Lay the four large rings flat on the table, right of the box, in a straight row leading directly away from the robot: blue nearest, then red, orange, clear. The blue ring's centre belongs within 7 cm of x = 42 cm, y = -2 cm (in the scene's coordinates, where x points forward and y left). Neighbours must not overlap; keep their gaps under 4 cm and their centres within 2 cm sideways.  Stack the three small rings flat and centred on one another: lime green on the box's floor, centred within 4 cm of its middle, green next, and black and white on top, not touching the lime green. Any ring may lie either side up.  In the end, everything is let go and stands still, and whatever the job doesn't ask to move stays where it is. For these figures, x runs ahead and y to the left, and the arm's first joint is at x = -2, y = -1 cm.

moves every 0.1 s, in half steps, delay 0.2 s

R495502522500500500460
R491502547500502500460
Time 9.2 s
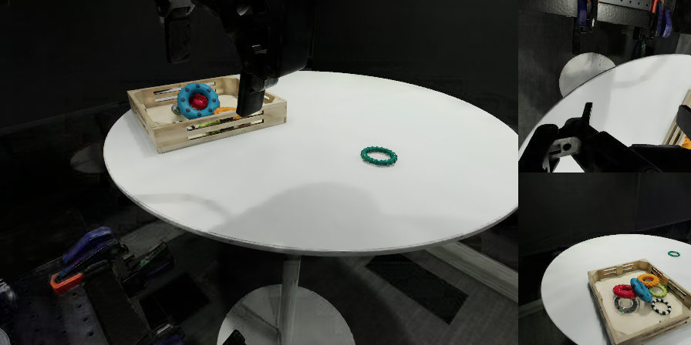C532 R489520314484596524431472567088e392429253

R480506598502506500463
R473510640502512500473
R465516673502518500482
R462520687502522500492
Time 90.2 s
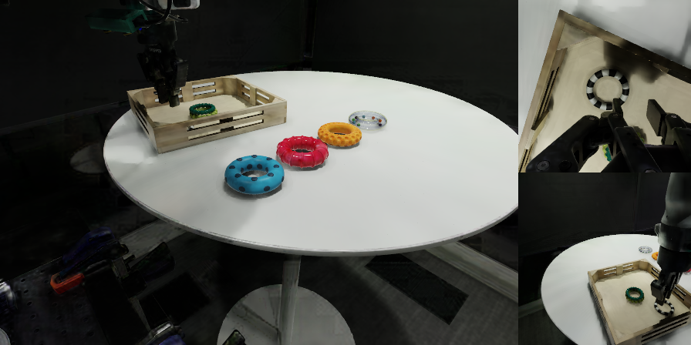C532 R451553409500600500422500563034e425425311

R500542498
R500564498
R500578500
R502572504
R504560506
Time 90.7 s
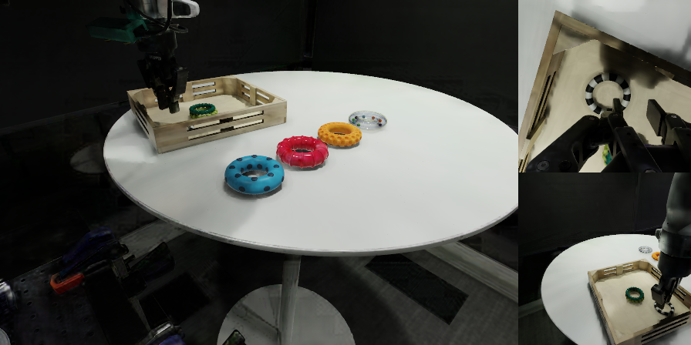C532 R450558409500600501422500563034e426425312

R506536506
R508518505
R508506505
R508502505
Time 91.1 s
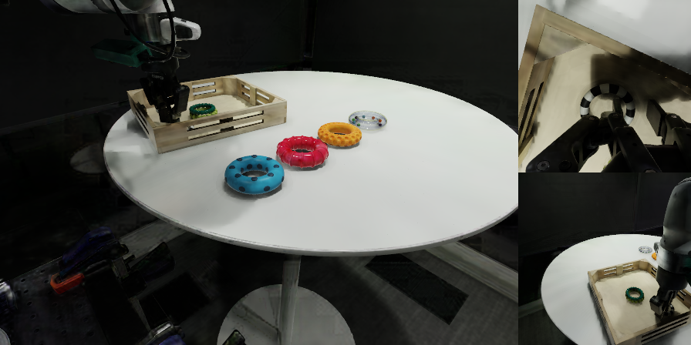C532 R449566408500600501422499563034e427428317

R508502505
R508502505
R506502506
R504502506
R504502506
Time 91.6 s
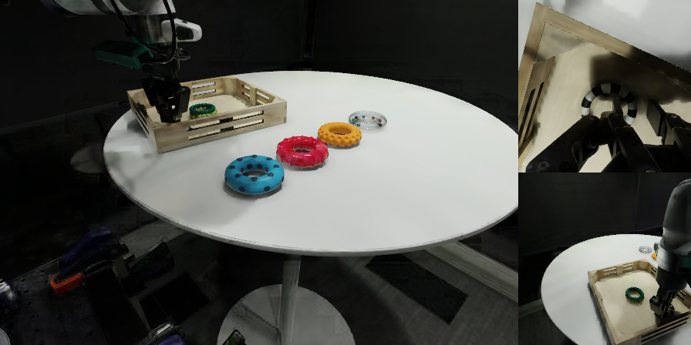C532 R450566408500600501423499563034e427428318

R502502504
R502502500
hold
hold
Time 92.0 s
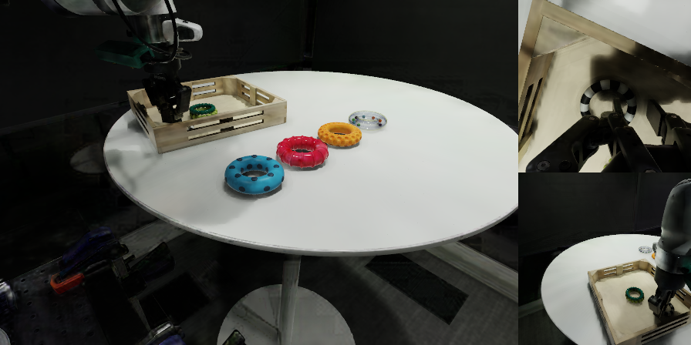C532 R450567409500600501422500563034e428428318

hold
hold
R500498498498500502467
R500498498498500502467
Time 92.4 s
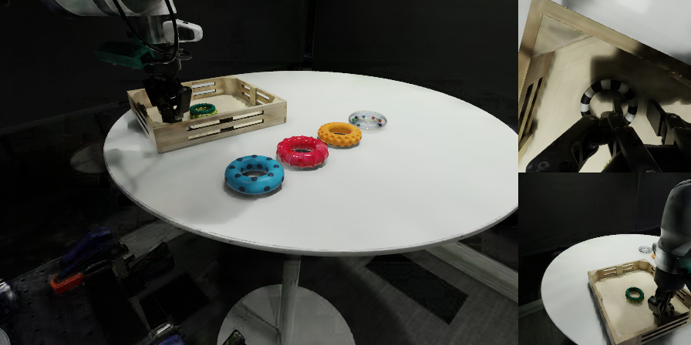C532 R450567409501600500422500563034e428428319

R500498498498500502469
R500500498500500502479
R500500498500500500488
R500500498500500500489
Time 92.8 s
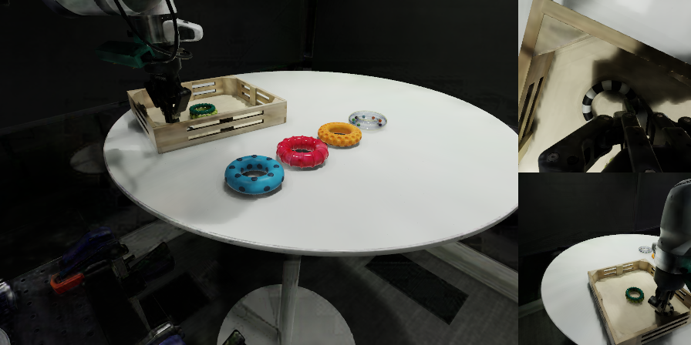C532 R451567409500600500422500563012e428428319

R498500498500500500489
R498500498500500500489
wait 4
R500476500
R500452502
R515418541
R527392578
R542410615
R549442637
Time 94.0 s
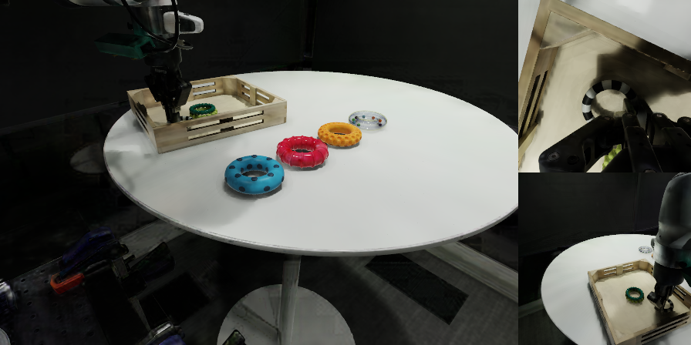C532 R452561411501600499422501563011e427428318

R542494615
R534538590
R522550557
R512538533
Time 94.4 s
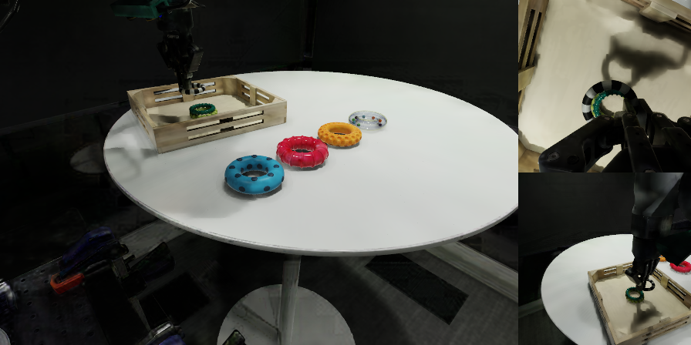C532 R457550427502600501423500564011e429430322

R509518521
R507502516
R507496512
R505496510
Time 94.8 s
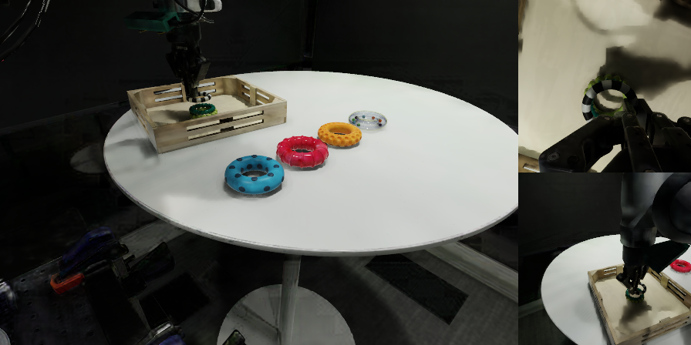C532 R459556431501600499423501564011e431434328

R504500506
R502502504
R502504502
R500504500
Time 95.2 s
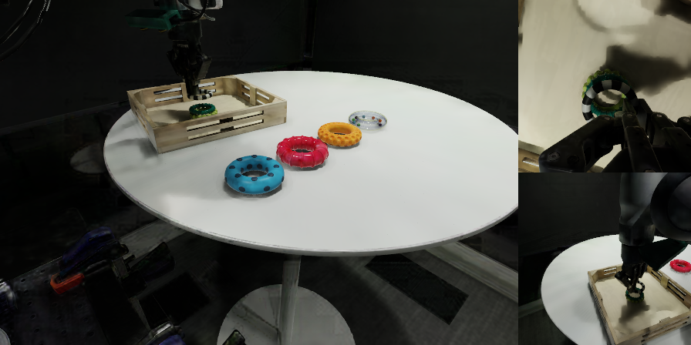C532 R459555432501600500423501563011e431435329

hold
hold
hold
hold
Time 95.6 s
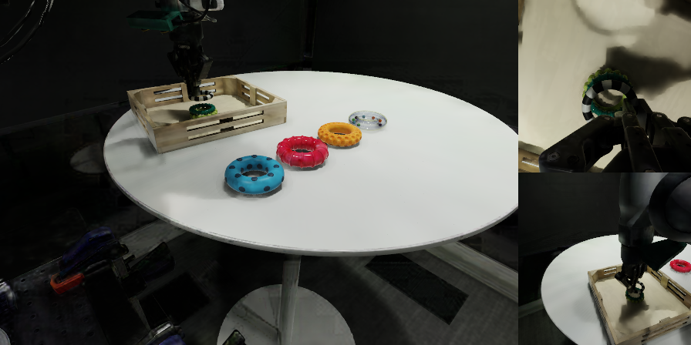C532 R460556432501600500422501563011e431435329

hold
R498512500
R498526502
R498532502
R498534502
R500524506
R501514508
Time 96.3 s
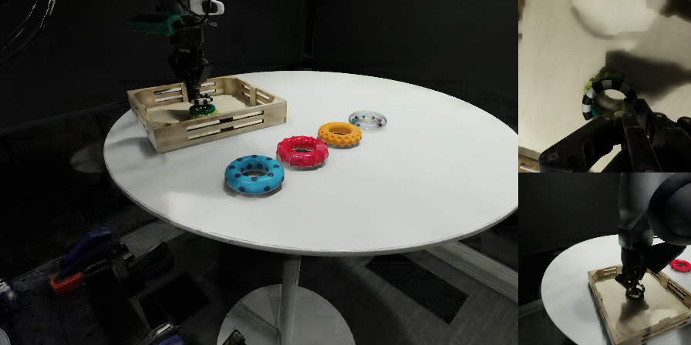C532 R459558432500600498422501563011e432436330

R503506508
R503502508
R503502508
R500502506
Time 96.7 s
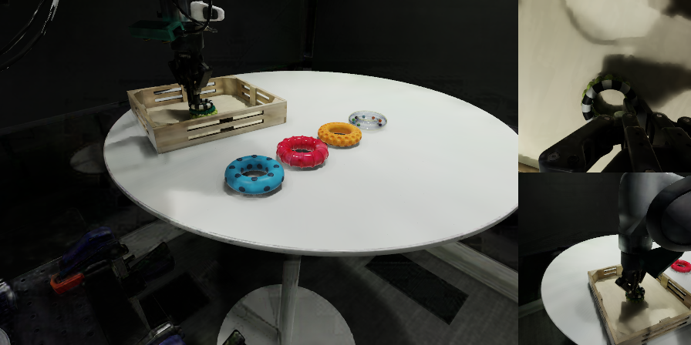C532 R459560432500600498422501563011e432437331

hold
hold
hold
hold
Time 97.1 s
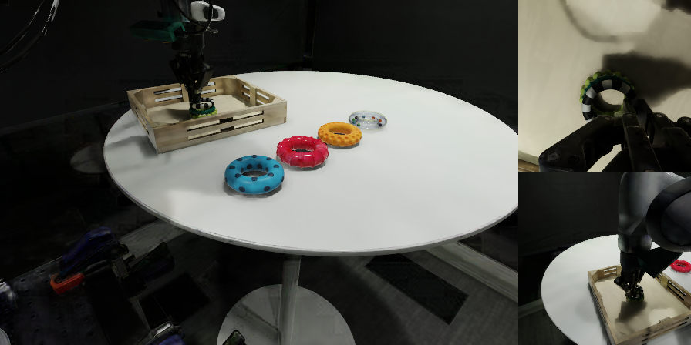C532 R460560433501600500422500563011e432437331

R498500496
R498500496
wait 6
R500496498500500500520
R500498498500500500520
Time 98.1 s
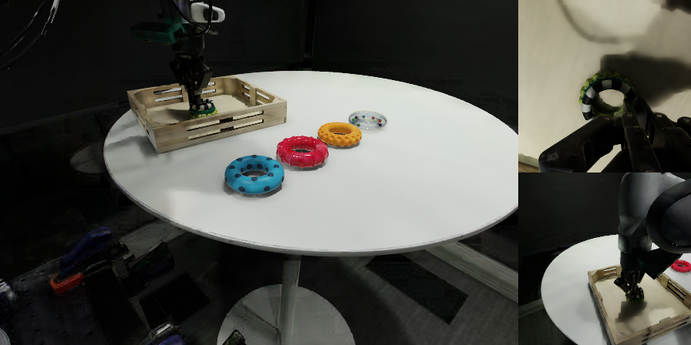C532 R459561433500600500422500563011e432437331

R500498498500500500519
R500498498500500500511
hold
hold
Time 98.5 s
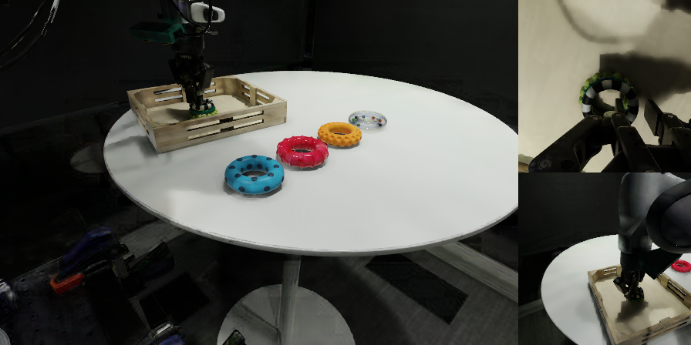C532 R459561433500600500422500563030e432437331

hold
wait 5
R500474500
R500450500
R504398496500500500540
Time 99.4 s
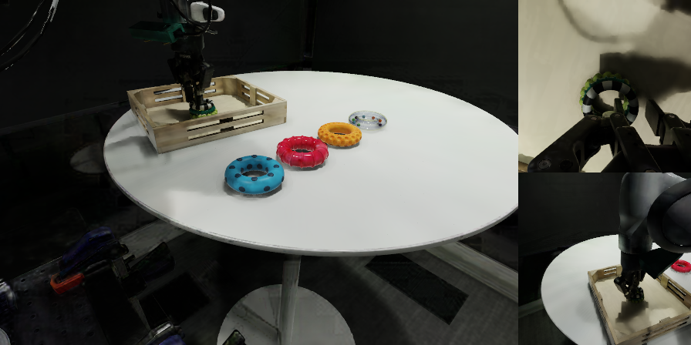C532 R459560432500600500422500563031e432436331

R507356487498500502540
R516328477496500502540
R526318468496498502540
R524350470496498500537
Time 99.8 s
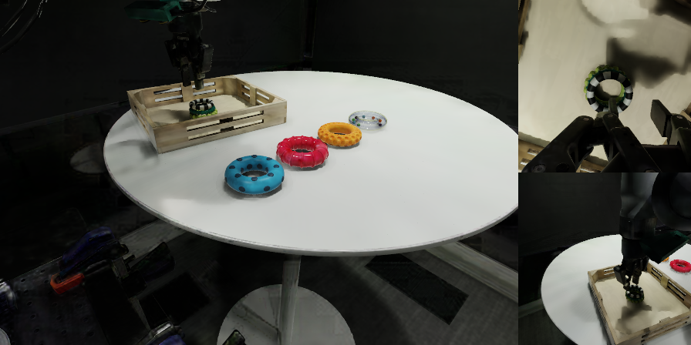C532 R460548432501600501423500563046e430433326

R520386477496498500528
R511440489496500502520
R508478497496500502511
R506500504
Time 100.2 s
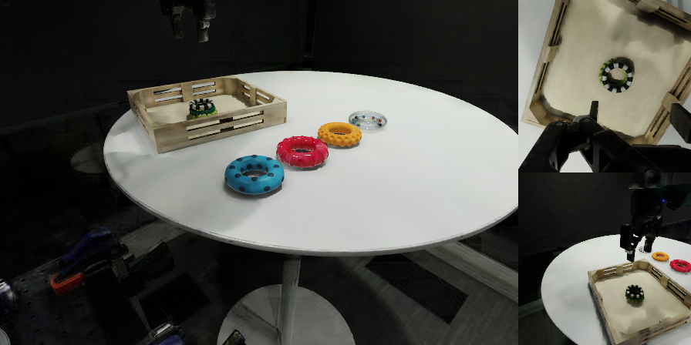C532 R463524428501600502422499563082e428427316

R506506504
R506506506
R506506506
R507504508
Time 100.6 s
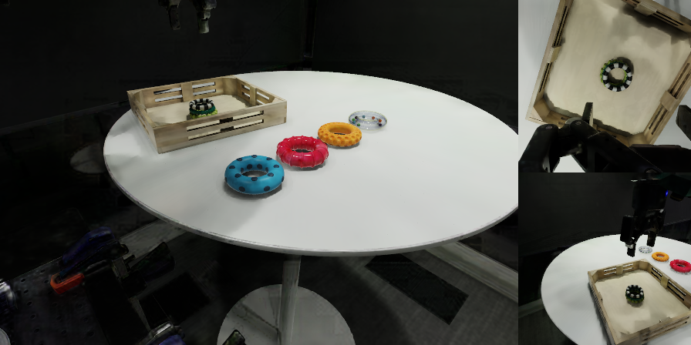C532 R463522427500600502423499563088e427426314

R507502510
R505498508
R500498506
R498498504
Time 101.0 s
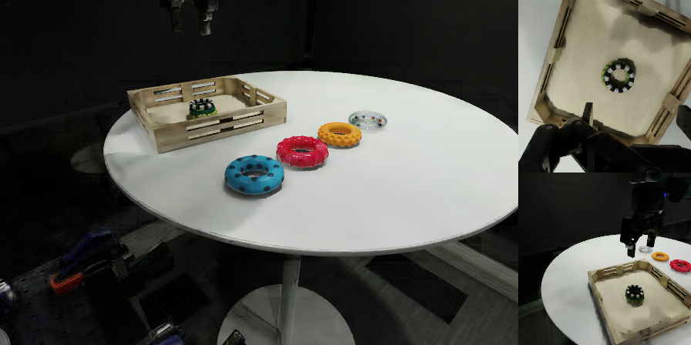C532 R464523427500600500422500563088e428427315

hold
hold
hold
hold
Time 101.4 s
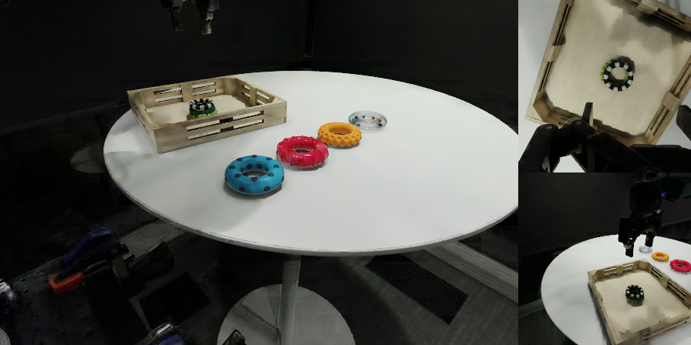C532 R464523428500600500422500563088e428427316

hold
hold
hold
hold
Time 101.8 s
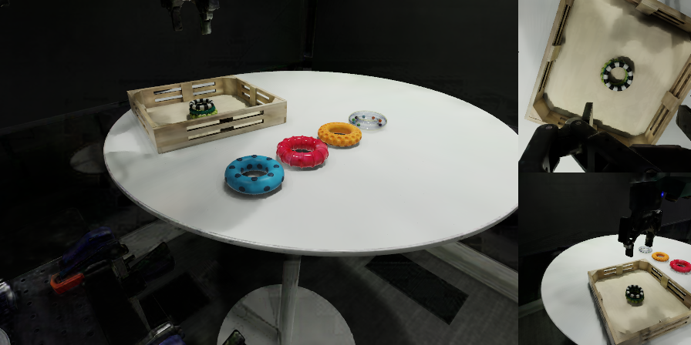C532 R464523428500600500422500563088e428427316

hold
hold
hold
hold
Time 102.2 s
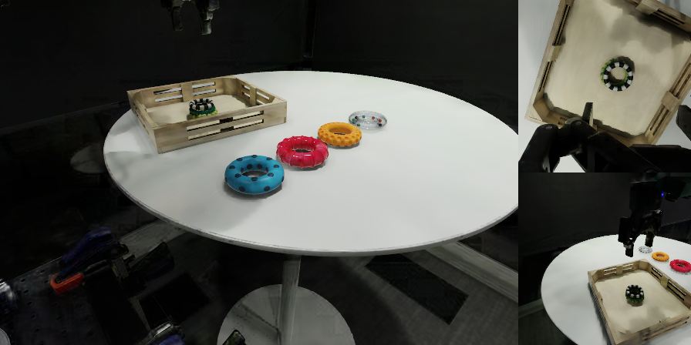C532 R464523428500600500422500563088e428427316

hold
hold
hold
hold
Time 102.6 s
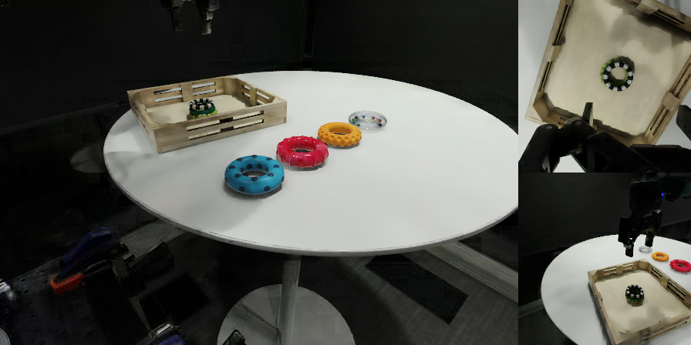C532 R464523428500600500422500563088e428427316

done
